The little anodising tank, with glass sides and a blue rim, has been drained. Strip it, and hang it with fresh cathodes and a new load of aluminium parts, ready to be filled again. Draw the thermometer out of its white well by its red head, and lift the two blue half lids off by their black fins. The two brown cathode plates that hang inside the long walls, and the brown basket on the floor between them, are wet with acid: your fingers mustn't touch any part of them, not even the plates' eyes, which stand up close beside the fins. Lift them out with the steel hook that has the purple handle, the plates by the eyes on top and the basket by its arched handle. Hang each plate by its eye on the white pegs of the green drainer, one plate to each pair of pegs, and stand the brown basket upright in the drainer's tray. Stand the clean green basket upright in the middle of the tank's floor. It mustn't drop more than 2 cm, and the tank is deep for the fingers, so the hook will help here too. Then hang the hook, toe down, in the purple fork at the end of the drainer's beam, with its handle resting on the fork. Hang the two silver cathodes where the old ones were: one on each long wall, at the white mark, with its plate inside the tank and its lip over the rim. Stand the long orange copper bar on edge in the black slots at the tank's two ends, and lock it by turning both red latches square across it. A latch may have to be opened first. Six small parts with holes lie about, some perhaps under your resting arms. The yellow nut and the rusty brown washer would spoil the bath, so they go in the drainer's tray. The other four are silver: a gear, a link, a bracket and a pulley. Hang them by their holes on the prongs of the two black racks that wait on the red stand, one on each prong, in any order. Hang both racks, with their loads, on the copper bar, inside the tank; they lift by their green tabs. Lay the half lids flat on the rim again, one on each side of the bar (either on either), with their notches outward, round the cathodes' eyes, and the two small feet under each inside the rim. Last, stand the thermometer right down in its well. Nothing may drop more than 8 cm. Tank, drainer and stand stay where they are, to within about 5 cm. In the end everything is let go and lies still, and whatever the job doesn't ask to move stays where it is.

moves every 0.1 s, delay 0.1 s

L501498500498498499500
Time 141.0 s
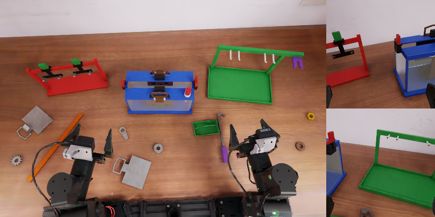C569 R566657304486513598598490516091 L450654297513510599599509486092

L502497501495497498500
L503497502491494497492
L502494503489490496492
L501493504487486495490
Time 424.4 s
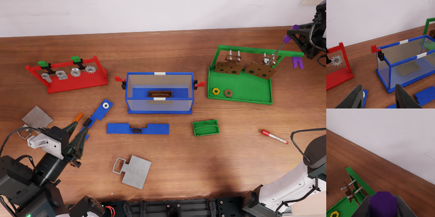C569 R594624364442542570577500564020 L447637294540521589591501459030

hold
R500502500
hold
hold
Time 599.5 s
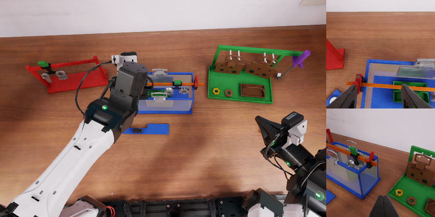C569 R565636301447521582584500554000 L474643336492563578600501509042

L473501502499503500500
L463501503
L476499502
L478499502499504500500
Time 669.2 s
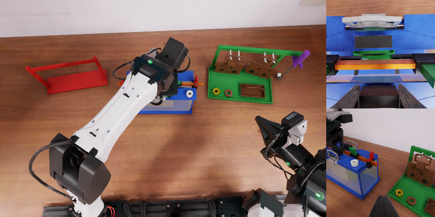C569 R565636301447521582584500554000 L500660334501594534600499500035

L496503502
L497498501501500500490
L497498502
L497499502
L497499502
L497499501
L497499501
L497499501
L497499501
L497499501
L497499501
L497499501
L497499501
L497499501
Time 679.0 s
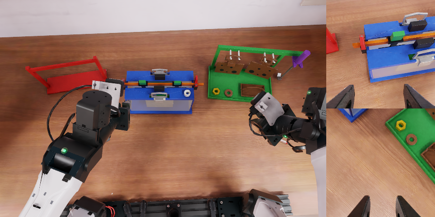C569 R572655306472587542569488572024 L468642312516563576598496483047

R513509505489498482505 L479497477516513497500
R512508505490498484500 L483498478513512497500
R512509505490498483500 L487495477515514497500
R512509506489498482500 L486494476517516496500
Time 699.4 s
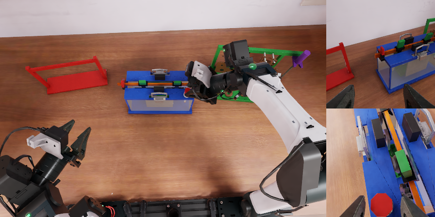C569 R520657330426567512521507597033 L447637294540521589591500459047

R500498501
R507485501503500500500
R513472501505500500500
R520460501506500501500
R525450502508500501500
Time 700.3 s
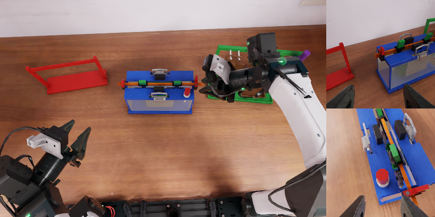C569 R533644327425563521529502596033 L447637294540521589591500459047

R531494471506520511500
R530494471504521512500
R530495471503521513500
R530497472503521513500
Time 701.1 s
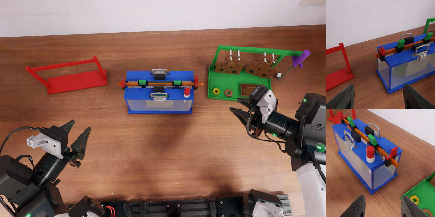C569 R555639310434538565568494573033 L447637294540521589591500459047

R518500482501513511500
R515500486501510510500
R514502488501509509500
R513502488502509508500
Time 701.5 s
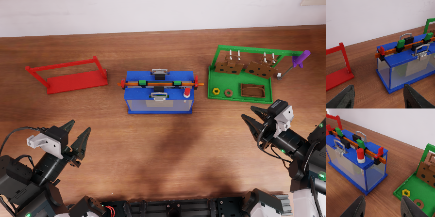C569 R561638305441529575578498562033 L447637294540521589591500459047

R510501490502507507500
R506503494500505505500
R505503495500504504500
R507504495500505504500
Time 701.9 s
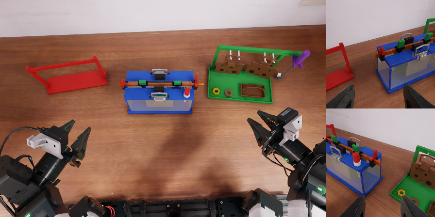C569 R563636302444524579582498558033 L447637294540521589591500459047

R508504494500506504500
R506504496500504504500
R503502498500502502500
R502500500
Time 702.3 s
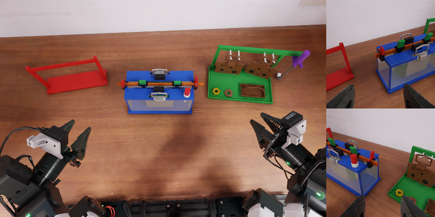C569 R565636301446521582583499555033 L447637294540521589591500459047

hold
R502501500
R502501500
R502501500
R502501500
R502501500
R502501500
R502501500
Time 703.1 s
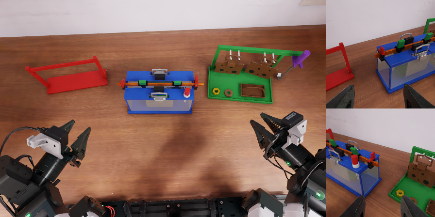C569 R565635301446521582583499555033 L447637294540521589591500459047

R502502501
R502502501
R502502501
R502502501
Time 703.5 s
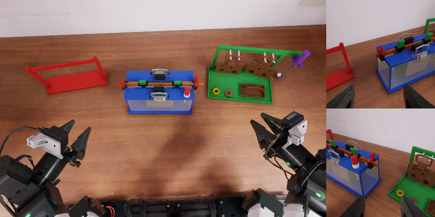C569 R565635301446521582584500555033 L447637294540521589591500459047

R502502501
R502502501
R501502500
R501502500
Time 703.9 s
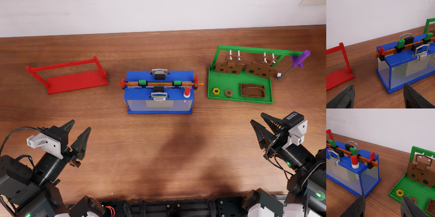C569 R565635301447521582584500555033 L447637294540521589591500459047

R501502500
R501502500
hold
hold
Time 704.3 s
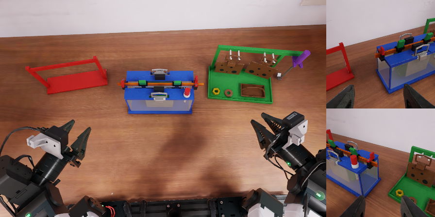C569 R565635301447521582584500554033 L447637294540521589591500459047

hold
hold
hold
hold
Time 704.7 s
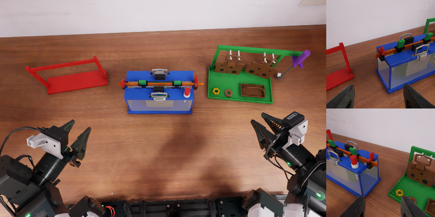C569 R565635301447521582584500554033 L447637294540521589591500459047

done
